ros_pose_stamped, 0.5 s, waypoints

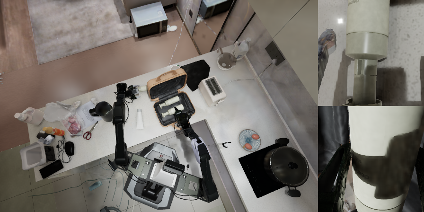R 490 83 115, 64 55 -54, -40 -36 -84, 47. L 556 441 77, 64 -45 -62, -75 -56 -37, 86. Camera 118 85 1426, 27 10 -96, 34 -94 0
right_pose: {position: {x: 0.4904, y: 0.0827, z: 0.1153}, orientation: {x: -0.800, y: 0.362, z: -0.204, w: 0.433}}
right_gripper: {position: 0.0474}
left_pose: {position: {x: 0.5557, y: 0.4413, z: 0.0774}, orientation: {x: 0.768, y: -0.470, z: 0.435, w: 0.028}}
left_gripper: {position: 0.0862}

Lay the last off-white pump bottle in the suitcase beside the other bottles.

right_gripper: {position: 0.0041}
left_pose: {position: {x: 0.5584, y: 0.4482, z: 0.0692}, orientation: {x: 0.760, y: -0.480, z: 0.438, w: 0.024}}
left_gripper: {position: 0.0877}
